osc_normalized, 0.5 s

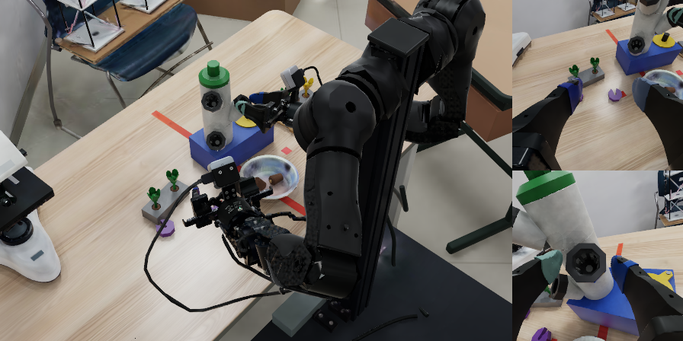R 342 -30 177, 95 30 -5, 26 -90 -34, 52. L 213 204 210, 88 -36 -31, -38 -92 0, 52. Camera -372 735 1126, 45 -50 -74, -74 -67 0

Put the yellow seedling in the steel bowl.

[-0.100, -0.045, 0.045, 0.007, -0.007, -0.009, -0.04, 0.000, 0.000, 0.000, 0.000, 0.000, 0.000, -0.05]
